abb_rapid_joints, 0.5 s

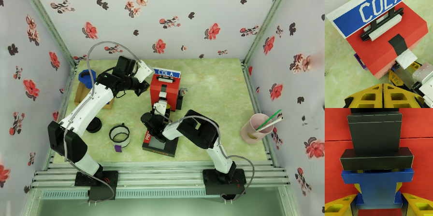R joints 57 123 58 35 68 29, 371 -17 81, 95 -22 -20, -23 -97 -1, 42. L joints -28 94 92 -46 14 16, 371 56 263, 44 -52 -73, -77 -64 -1, 0. Camera -158 -15 985, 49 0 -87, -1 -100 -1
T_ROB_R: MoveAbsJ [56.8,123.2,58.3,34.5,67.6,29.1], vmax, fine, tool0;
T_ROB_R: g_MoveTo 42.1;
T_ROB_L: MoveAbsJ [-28.3,93.9,91.7,-45.8,14.5,16.5], vmax, fine, tool0;
T_ROB_L: g_MoveTo 0.0;

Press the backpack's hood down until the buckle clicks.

T_ROB_R: MoveAbsJ [57.0,123.1,57.7,35.4,68.2,27.8], vmax, fine, tool0;
T_ROB_R: g_MoveTo 62.3;
